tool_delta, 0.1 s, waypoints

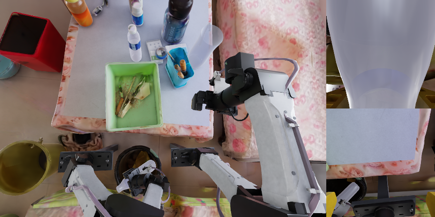R 237 473 94, 1 100 -2, 99 -1 -12, 94. L -85 738 -249, -53 81 -27, 43 -3 -90, 54. Camera 1140, 12 98 18, 99 -12 0

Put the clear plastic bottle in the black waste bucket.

R500500501500499500501 L560490596504496497460
